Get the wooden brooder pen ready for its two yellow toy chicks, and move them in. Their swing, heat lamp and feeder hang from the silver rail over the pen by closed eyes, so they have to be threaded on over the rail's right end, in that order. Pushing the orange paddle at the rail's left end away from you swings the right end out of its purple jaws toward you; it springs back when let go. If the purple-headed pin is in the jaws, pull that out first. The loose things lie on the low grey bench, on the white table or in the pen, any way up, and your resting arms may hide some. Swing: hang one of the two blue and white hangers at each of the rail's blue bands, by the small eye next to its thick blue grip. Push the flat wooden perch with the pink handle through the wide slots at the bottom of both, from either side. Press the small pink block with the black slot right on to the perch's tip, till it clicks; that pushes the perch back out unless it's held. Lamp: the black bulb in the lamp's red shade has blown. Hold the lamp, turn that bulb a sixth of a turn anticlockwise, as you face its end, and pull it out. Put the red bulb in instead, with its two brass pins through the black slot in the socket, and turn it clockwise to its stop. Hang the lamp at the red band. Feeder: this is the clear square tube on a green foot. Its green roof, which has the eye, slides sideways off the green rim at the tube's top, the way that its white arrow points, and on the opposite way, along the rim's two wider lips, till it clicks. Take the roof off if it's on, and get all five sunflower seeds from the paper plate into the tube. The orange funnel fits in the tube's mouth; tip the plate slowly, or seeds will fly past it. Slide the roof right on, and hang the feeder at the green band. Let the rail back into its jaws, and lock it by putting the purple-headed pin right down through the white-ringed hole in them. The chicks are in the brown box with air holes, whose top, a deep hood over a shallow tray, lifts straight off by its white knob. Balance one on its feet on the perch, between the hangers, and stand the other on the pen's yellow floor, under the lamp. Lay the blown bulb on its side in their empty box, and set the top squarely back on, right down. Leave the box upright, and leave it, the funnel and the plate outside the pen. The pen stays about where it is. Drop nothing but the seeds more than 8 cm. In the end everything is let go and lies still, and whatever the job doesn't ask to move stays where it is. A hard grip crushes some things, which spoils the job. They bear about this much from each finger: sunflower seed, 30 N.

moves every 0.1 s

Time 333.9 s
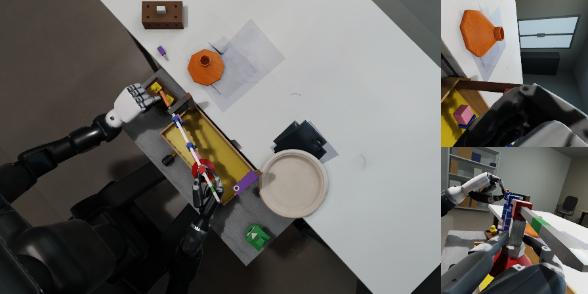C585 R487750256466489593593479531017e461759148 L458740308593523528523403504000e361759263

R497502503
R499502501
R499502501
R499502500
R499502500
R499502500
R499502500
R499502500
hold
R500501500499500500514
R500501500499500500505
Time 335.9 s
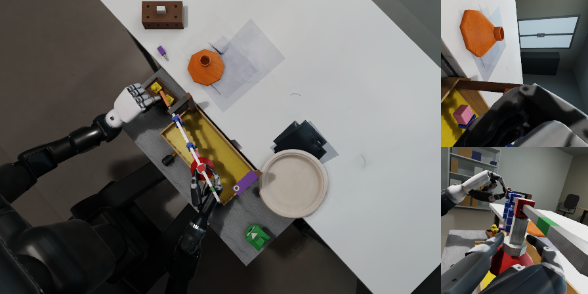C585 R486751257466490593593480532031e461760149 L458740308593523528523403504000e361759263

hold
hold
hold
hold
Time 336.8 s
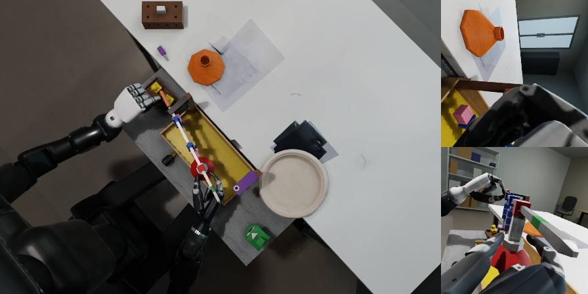C585 R488750252466489593593479531031e461759145 L458740308593523528523403504000e361759263

R507505481
R504504486
R501501492
R500500496
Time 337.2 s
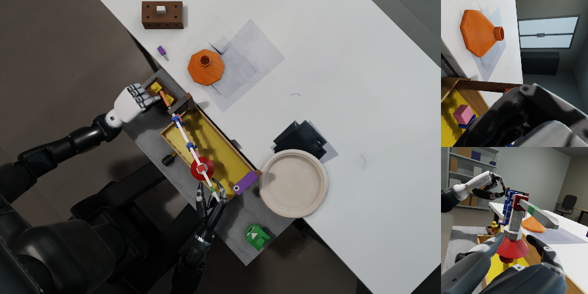C585 R490752247466490594593479531031e462758140 L458740308593523528523403504000e361759263

hold
hold
hold
hold
hold
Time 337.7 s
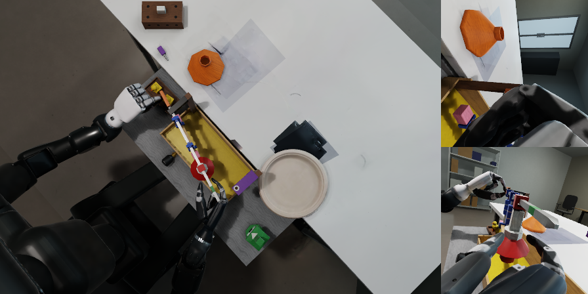C585 R490752247466490593593479531031e462758140 L458740308593523528523403504000e361759263

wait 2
R502501495497501494500
R506502490494502487500
R511503483489504478500
R515504478487506473500
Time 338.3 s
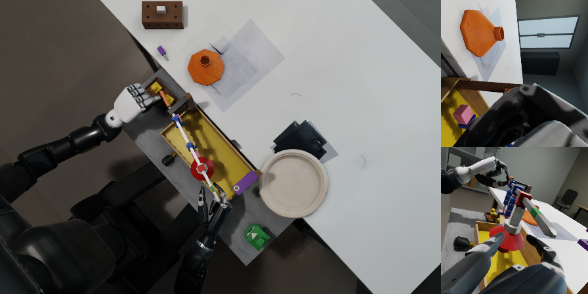C585 R492751243468505595587462531031e465756135 L458740308593523528523403504000e361759263

R517503476487506471500
R516504475486505472500
R516503475486505471500
R517502474486506469500
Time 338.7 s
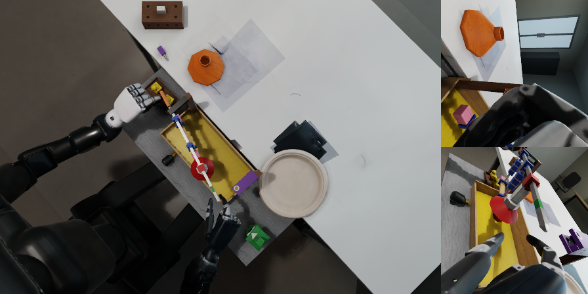C585 R497752234483533593567435535031e471750126 L458740308593523528523403504000e361759263

R518503473485506468500
R518502472485506468500
R519502471485506467500e499489478
R518502471485506467500e493493480
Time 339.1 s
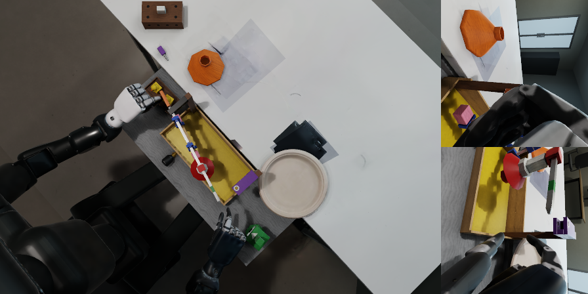C585 R504751224512553584534418546031e473745118 L458740308593523528523403504000e361759263

R515506472485507470500
R514507472485506470500
R516506472484506469500
R519505471484507468500e486497484
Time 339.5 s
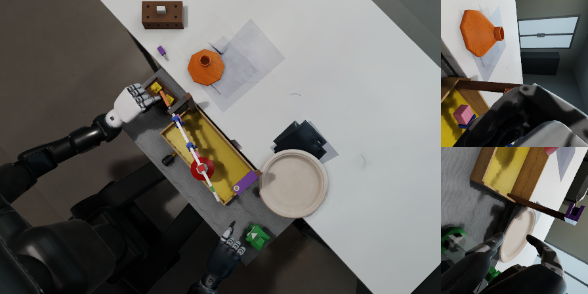C585 R510752214544556570501422562031e472741111 L458740308593523528523403504000e361759263

R518504472485506468500e481501486
R513509473485505470500
R510512478485499471500
R513507482485495469500e497494490
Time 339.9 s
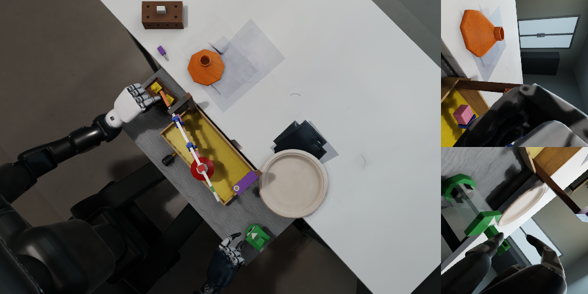C585 R515753206569543559470443576031e469739106 L458740308593523528523403504000e361759263

R515508486484490469500e502493493
R511513490483487473500
R512513491482486474500
R515508493483485473500e516488500
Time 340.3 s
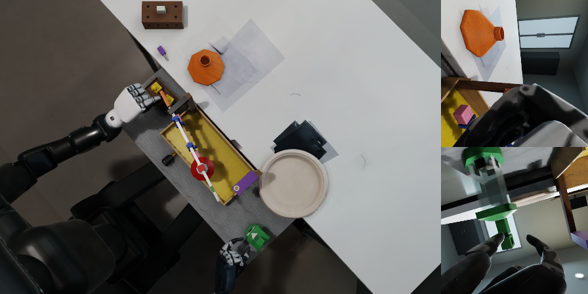C585 R519758201571529564440479577031e472735104 L458740308593523528523403504000e361759263

R515505494485486473500e513493503
R513505495487488476500
R511505496488488479500
R513501496488488479500
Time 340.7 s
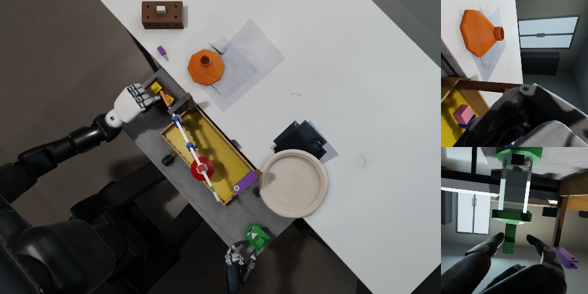C585 R522762199567520572426515565031e477732105 L458740308593523528523403504000e361759263

R510500498491491484500e507499505
R508498499495494488500e501503504
R502501501498498495500
R498502502
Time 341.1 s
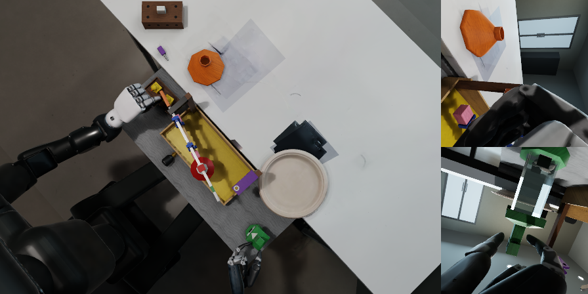C585 R525761198565517574425530559031e479731106 L458740308593523528523403504000e361759263

R499500502
hold
hold
hold
hold
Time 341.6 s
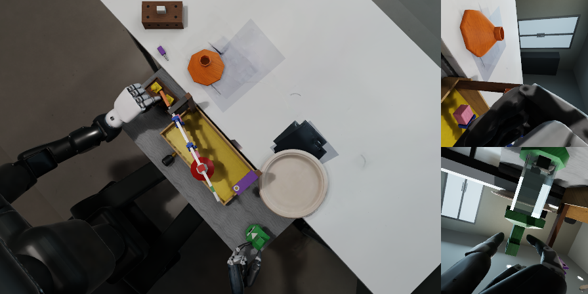C585 R525761198565517574425530558031e480732106 L458740308593523528523403504000e361759263

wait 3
R504502506
R508504513
R510503514
R509501513
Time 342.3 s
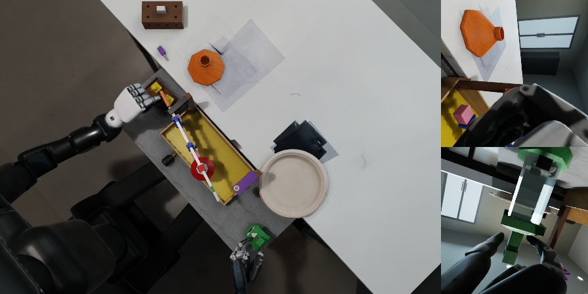C585 R528763202565516574425530559031e481733109 L458740308593523528523403504000e361759263

R507500509
R505500507
R502500503500500501490
R501501501500500501490
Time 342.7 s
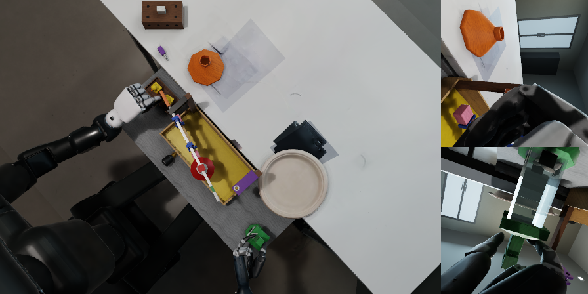C585 R529763204565516575425530559029e482734112 L458740308593523528523403504000e361759263

hold
hold
hold
hold
R500500500500500500476
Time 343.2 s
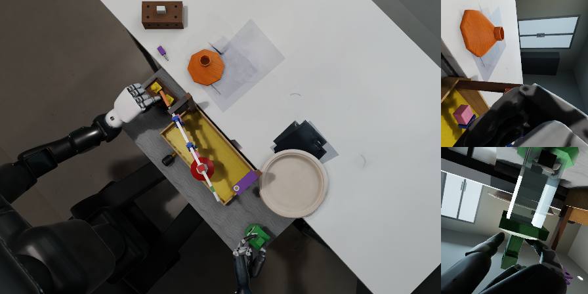C585 R529763204564516575425530558022e482734112 L458740308593523528523403504000e361759263

R500500500500500500476
R500501499500500500488
R500500499500500500488
R500500500500500500488
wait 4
R501488499
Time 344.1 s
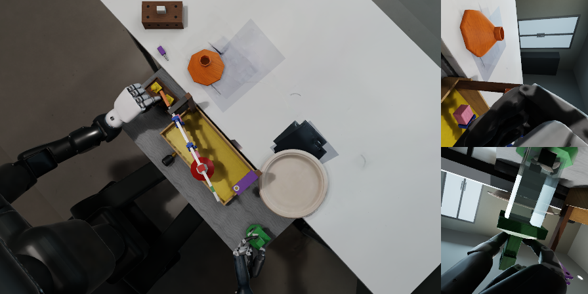C585 R529762205564516575424530558016e483734112 L458740308593523528523403504000e361759263

R502476498
R492469505500503499490
R483467512500505498490
R462472523501506500490
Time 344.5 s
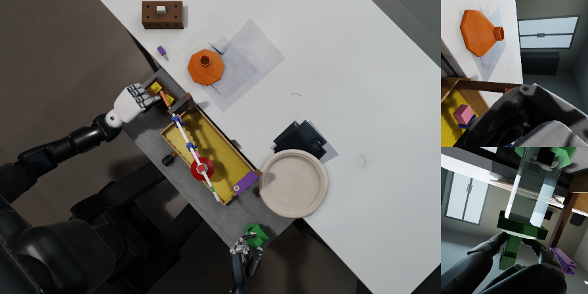C585 R526753207569518570429530563016e483731109 L458740308593523528523403504000e361759263

R451477529501508501490
R448481534502508501490
R452482536503508500490e502518524
R463488537503510500490e505520535
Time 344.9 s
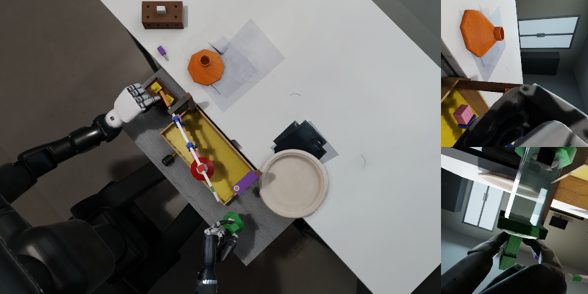C585 R508751218579521558439531573016e480738114 L458740308593523528523403504000e361759263

R473488538503509498490
R483489533504508498490
R483492528505505500490
R490491517504502500490
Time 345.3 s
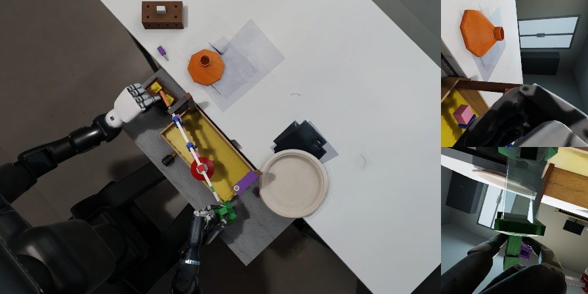C585 R503751227586520548448532580016e481744126 L458740308593523528523403504000e361759263

R495491510e508498509
R498492505e507496503
R499492503
R499492502
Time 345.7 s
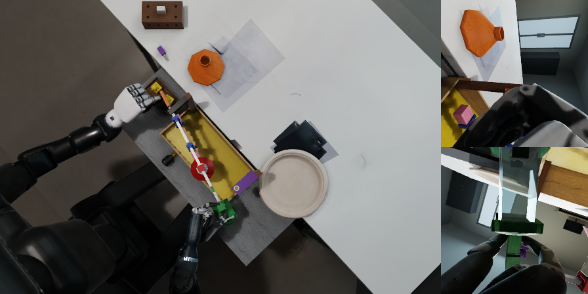C585 R502750228586519548448531580016e482744128 L458740308593523528523403504000e361759263

R499493502
R499494502
R499497501
hold
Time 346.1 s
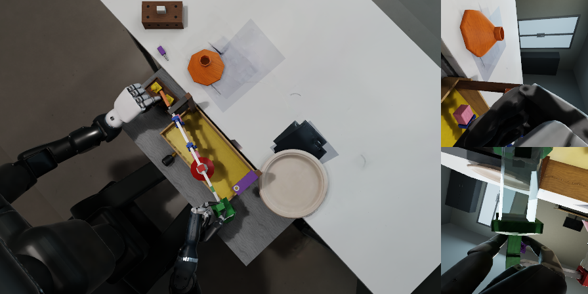C585 R501749229585518549447530580016e483743128 L458740308593523528523403504000e361759263

hold
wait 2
R501501500504500502490
R501502501508501504490
R501504501509502505490
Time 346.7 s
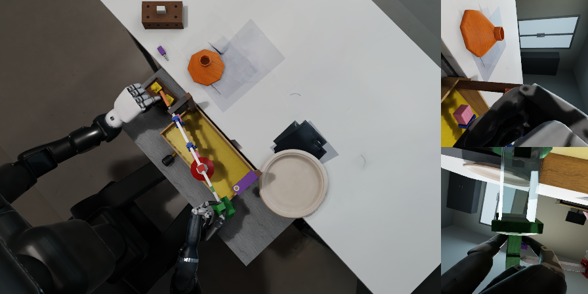C585 R502748230585517550447521582016e482744127 L458740308593523528523403504000e361759263

R499505501509502506490e502498498
R499504501508501506490e505495499
R503501501507501504490
R505499500504502501490
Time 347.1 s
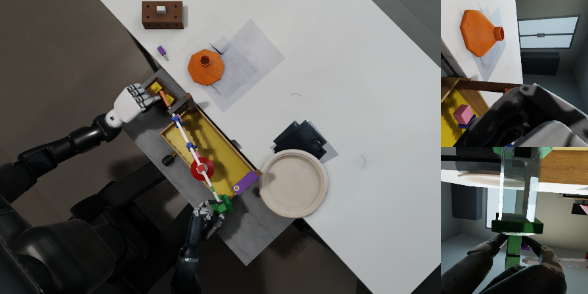C585 R502749230584518551447508585016e481744126 L458740308593523528523403504000e361759263

R501502500
R500502500
hold
hold
hold
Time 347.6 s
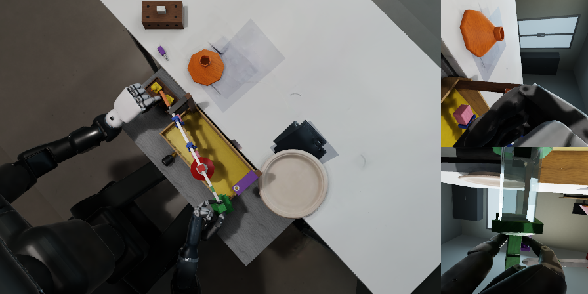C585 R501749230584518551448507585016e481745127 L458740308593523528523403504000e361759263

R498498503
R496496506
R496495508
R496496509
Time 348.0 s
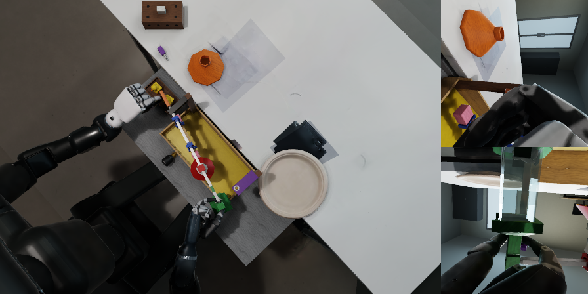C585 R500749232584518550448508585016e481745129 L458740308593523528523403504000e361759263

R497498509e509497511
R497500509e510496511
R499497509
R498498509
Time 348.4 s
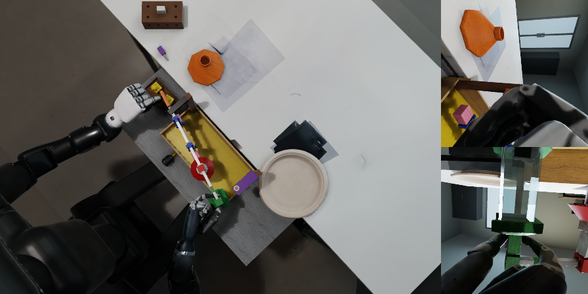C585 R499749235585518551448508585016e483745132 L458740308593523528523403504000e361759263

R497499509
R495500509
R494500512e508498515
R492499515e509498520
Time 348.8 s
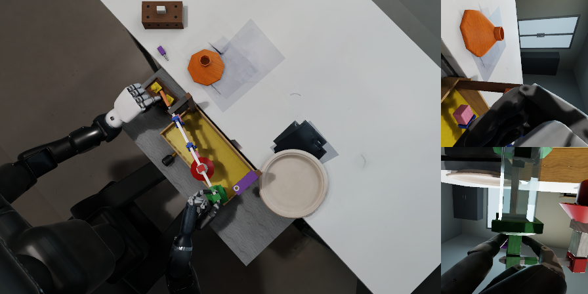C585 R497748238585517550448507585016e483746136 L458740308593523528523403504000e361759263

R493497517
R493498517
R495499511
R497499505e504498507
